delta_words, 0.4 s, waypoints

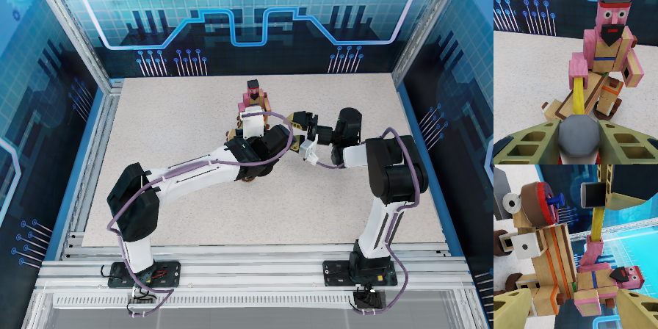R 105 770 553, -98 2 19, 2 -98 22, 64. L -8 716 520, -16 44 88, 98 0 18, 26. Camera 933, -2 87 49, 100 2 0

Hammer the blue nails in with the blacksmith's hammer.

R right 0 tipaway 0 close 1 L right 11 up 4 near 3 ccw 5 close 6
